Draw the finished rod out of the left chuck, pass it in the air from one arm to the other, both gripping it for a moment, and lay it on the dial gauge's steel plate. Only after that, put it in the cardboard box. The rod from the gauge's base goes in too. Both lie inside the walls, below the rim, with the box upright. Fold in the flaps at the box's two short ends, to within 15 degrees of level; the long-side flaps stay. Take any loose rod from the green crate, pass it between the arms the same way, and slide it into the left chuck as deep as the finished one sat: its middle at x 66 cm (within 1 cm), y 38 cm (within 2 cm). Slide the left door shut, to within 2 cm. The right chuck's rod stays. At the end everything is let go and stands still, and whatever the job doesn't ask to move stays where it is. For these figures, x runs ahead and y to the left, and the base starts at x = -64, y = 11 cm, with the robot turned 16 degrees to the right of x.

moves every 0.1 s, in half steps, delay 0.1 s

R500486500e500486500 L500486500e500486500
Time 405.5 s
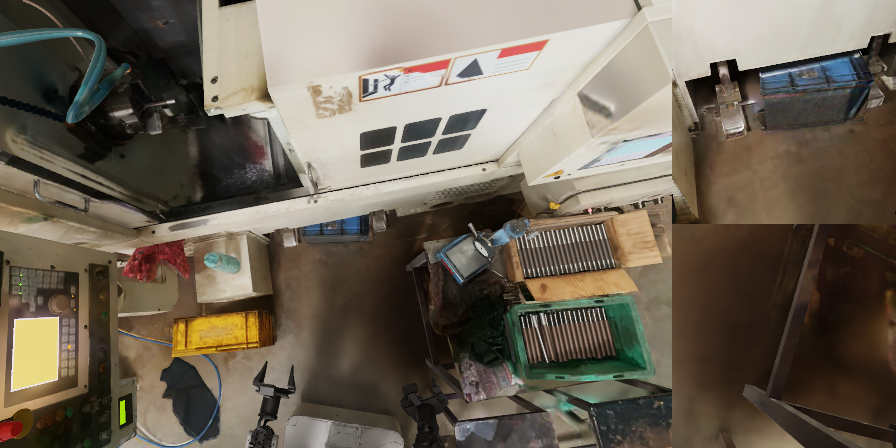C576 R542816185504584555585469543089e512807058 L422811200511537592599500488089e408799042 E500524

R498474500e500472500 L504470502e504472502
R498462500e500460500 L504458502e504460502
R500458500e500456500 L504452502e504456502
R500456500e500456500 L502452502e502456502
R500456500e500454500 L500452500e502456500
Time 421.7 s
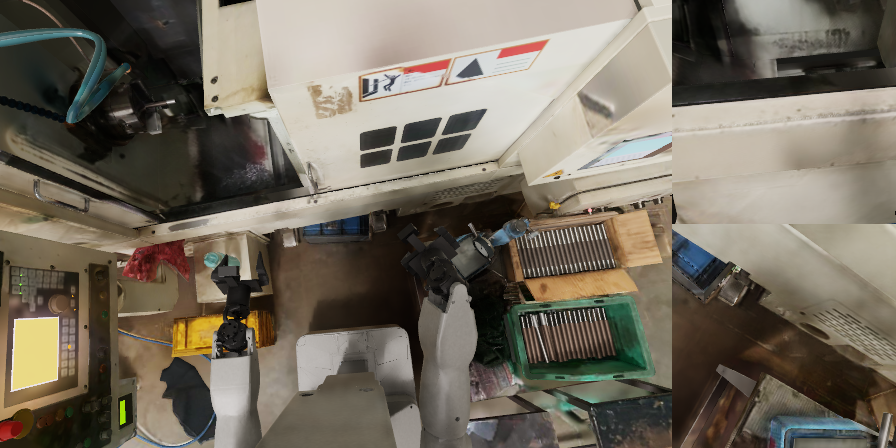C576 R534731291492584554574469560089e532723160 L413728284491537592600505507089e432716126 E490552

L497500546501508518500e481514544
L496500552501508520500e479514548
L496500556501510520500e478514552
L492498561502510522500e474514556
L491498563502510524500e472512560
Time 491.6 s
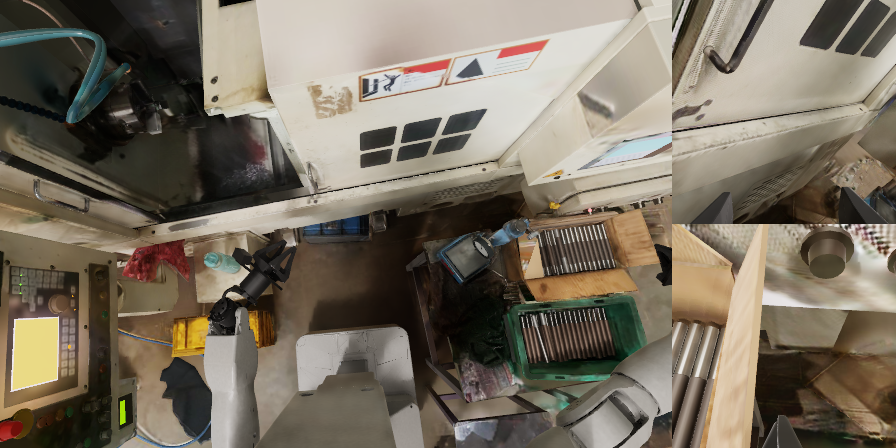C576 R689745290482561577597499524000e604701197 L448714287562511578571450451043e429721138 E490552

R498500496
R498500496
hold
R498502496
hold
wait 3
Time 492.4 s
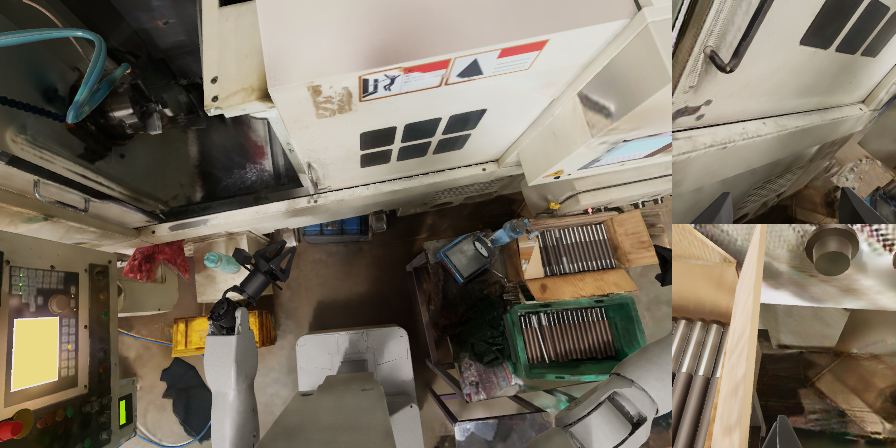C576 R688746290482561577597499524000e603701196 L448714287562511578571450451043e429721138 E490552

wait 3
R496496500
R492496501
R484498499
R480498499
R476498498
R474498498
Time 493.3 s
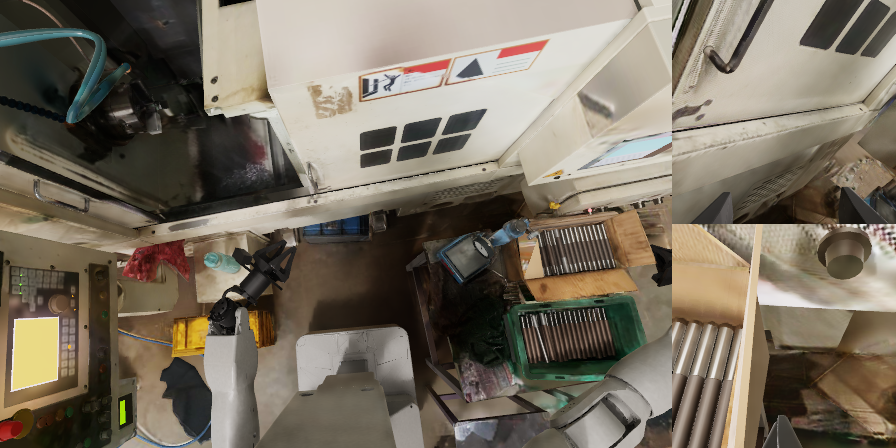C576 R686746290482561577597499524000e601703194 L448714287562511578571450451043e429721138 E490552

R474498498
R476496498498502500500
R476496496496504498500
R478494496
R480496497498502498500
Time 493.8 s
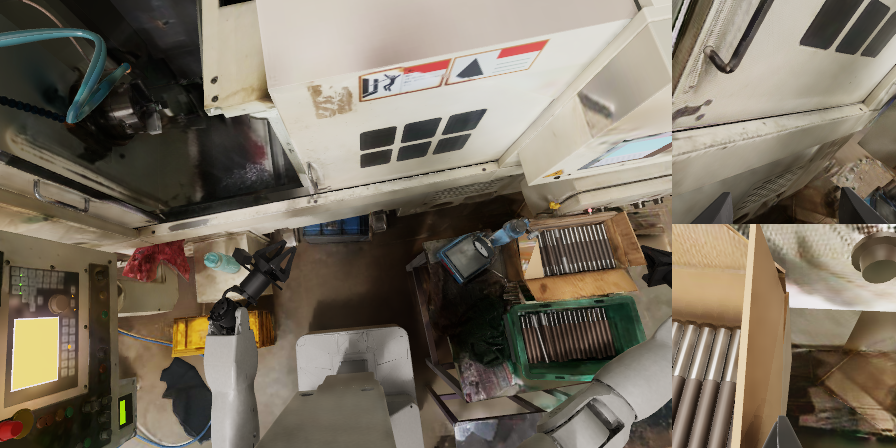C576 R679745289483562576597500522000e596707191 L448714287562511578571450451043e429721138 E490552

R482496497
R486496499498502498500
R492496499
R498496498
R500496500
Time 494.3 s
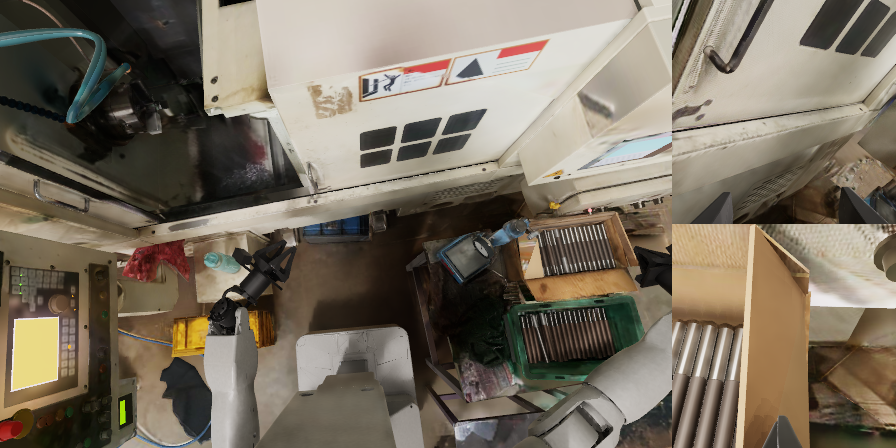C576 R676745288484563576598500521000e593709189 L448714287562511578571450451043e429721138 E490552

R500496500
R500496502
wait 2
R502496500
R502496500
R500496502
R500496502
R500496500
R502496500
hold
R494498498496502498500
R488502497492502497500
R477506494487502493500
R473512490483502491500
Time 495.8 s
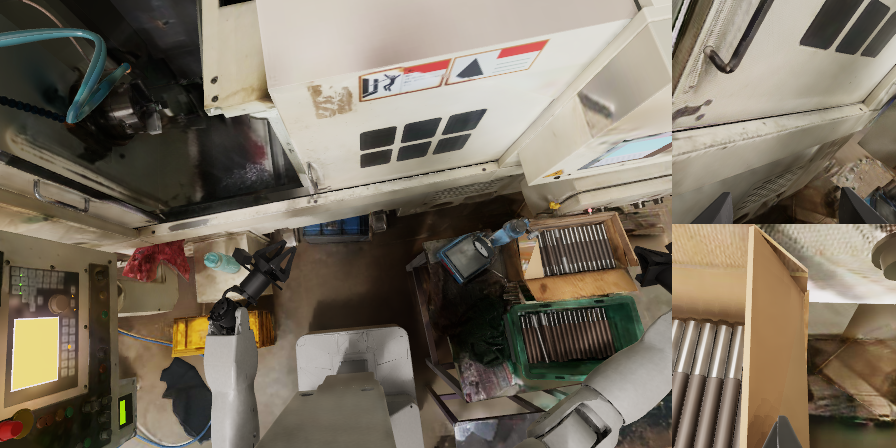C576 R675744288487567573598498519000e592710187 L448714287562511578571450451043e429721138 E490552

R469518486481504489500
R471520486481506487500
R471522486481506487500
R471526486481506489500
R479526487483506489500
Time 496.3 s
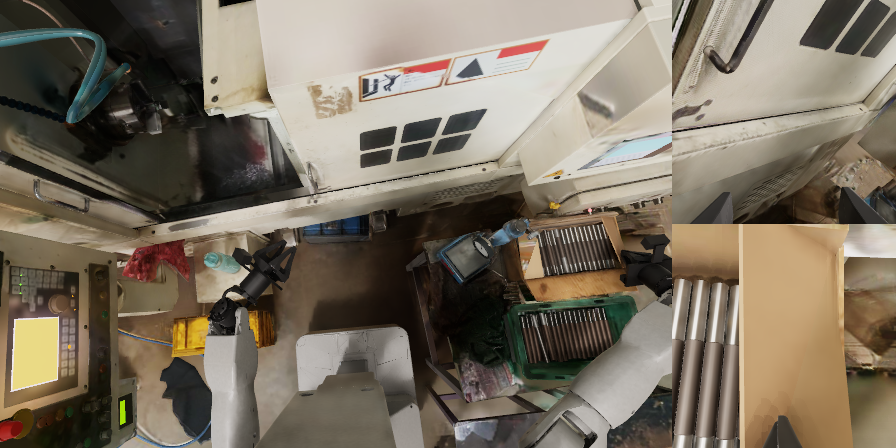C576 R669749286499579561598490515000e588713182 L448714287562511578571450451043e429721138 E490552

R485526489483506489500
R487524491485504491500
R489522493487502493500
R493516492492500497500
R496512494494500496500
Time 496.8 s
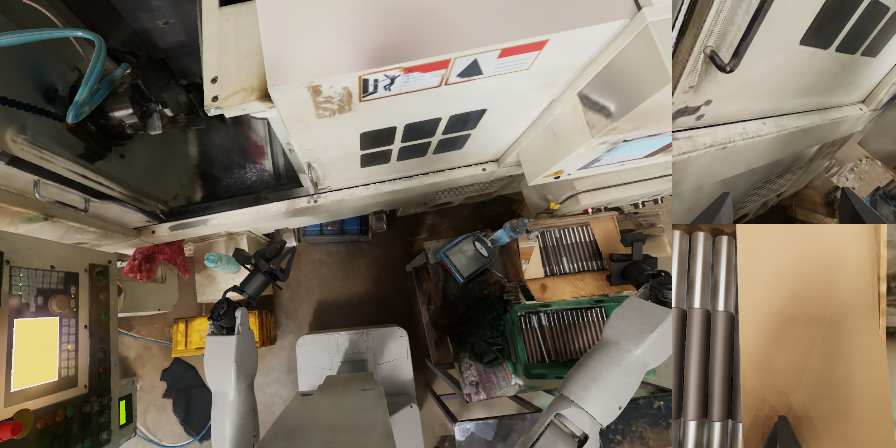C576 R666755284508586551598483513000e585714179 L448714287562511578571450451043e429721138 E490552

R498504496
hold
hold
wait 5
R500484500
R500468500
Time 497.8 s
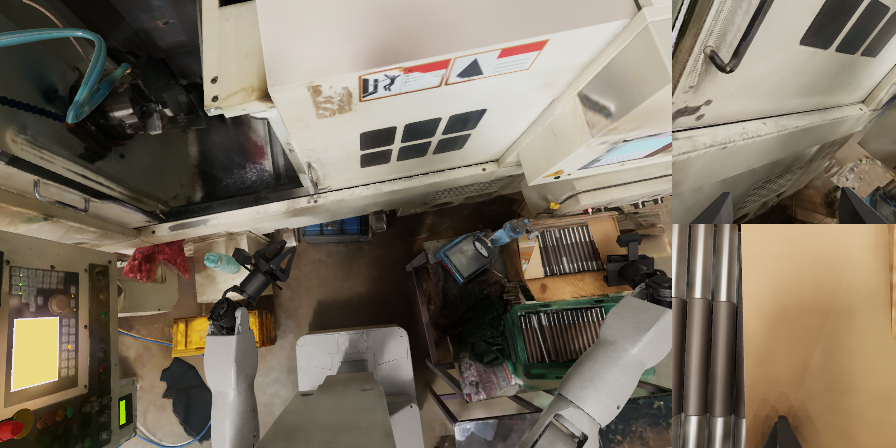C576 R665756283509587549597482513000e585714178 L448714287562511578571450451043e429721138 E490552

R501444484500500502514
R504428466500500502506
R511430427500500500507
R509444401500500500500
R500462386498500504510e483494421
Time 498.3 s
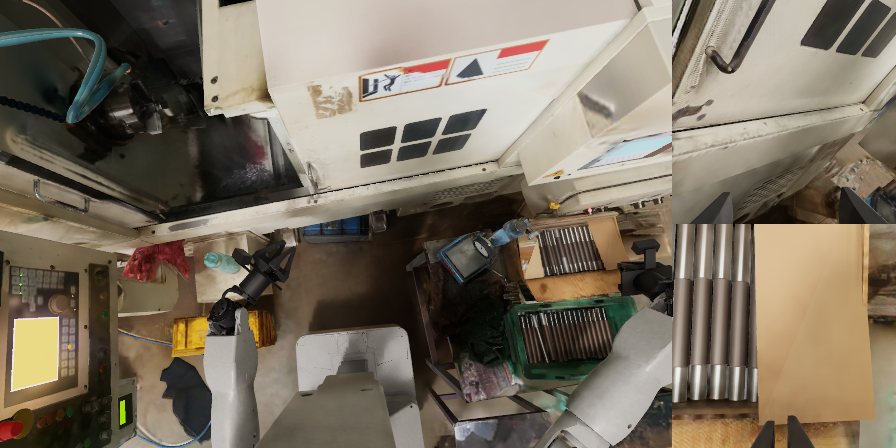C576 R665742275507587549598484514006e587713170 L448714287562511578571450451043e429721138 E490552

R494474382498500506508e473496424
R478480385498500506511
R468480388498500504507
R447496395496498504509
R431510400496500504506
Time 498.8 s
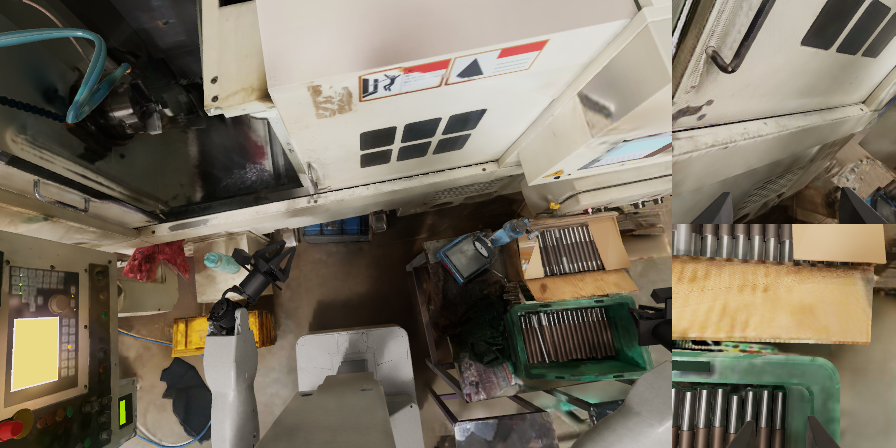C576 R661736247505587548598488513021e579712150 L448714287562511578571450451043e429721138 E490552

R408526418496500506506
R401532429
R399534437498500504505
R396536441
R406534444496500502500
